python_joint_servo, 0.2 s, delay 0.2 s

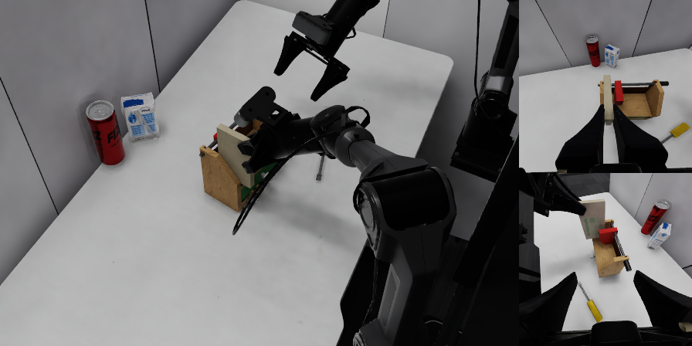R joints 6 94 -60 60 52 -101, 350 -122 192, 26 73 -63, 94 -34 0, 89. L joints -48 92 -57 68 34 -90, 356 73 197, 77 -11 -63, -14 -99 -1, 12. Camera -14 731 1023, 30 -57 -77, -89 -46 0
right.servo_j([0.101, 1.643, -1.052, 1.050, 0.909, -1.768])
right.gripper.move(0.089)
left.servo_j([-0.834, 1.597, -0.987, 1.181, 0.593, -1.567])
left.gripper.move(0.012)

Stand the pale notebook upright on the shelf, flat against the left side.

left.servo_j([-0.778, 1.642, -1.018, 1.197, 0.521, -1.555])
left.gripper.move(0.000)
